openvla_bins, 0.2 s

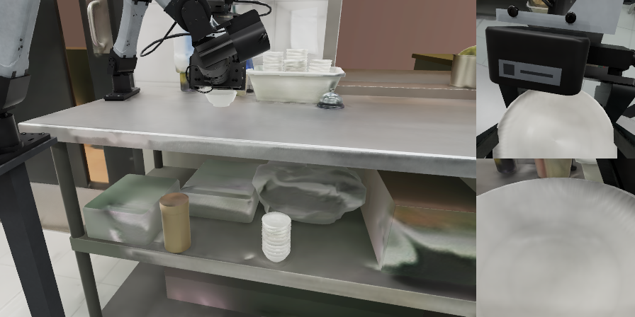R -41 -178 707, 3 -2 100, 100 3 -3, 71. L -42 -237 690, 9 88 -46, -99 4 -13, 73. Camera 557, 0 -93 -37

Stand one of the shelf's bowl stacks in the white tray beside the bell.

128 128 128 128 128 128 95 128 128 128 128 128 128 84
